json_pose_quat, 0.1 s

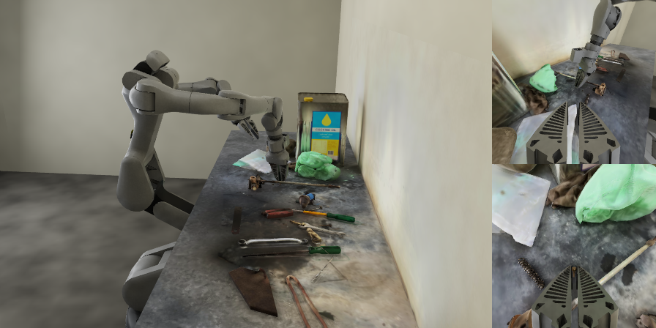R 501 183 24, 13 29 -95, 92 -40 0, 11. L 359 368 172, 56 -59 -58, -73 -69 0, 26. Camera 546 -1764 811, -10 93 -34, 99 11 0
{"right": {"position": [0.501, 0.183, 0.024], "rotation": [0.087, -0.825, -0.542, -0.133], "gripper": 0.011}, "left": {"position": [0.359, 0.368, 0.172], "rotation": [0.183, 0.816, -0.351, 0.422], "gripper": 0.026}}

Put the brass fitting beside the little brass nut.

{"right": {"position": [0.502, 0.181, 0.033], "gripper": 0.025}}
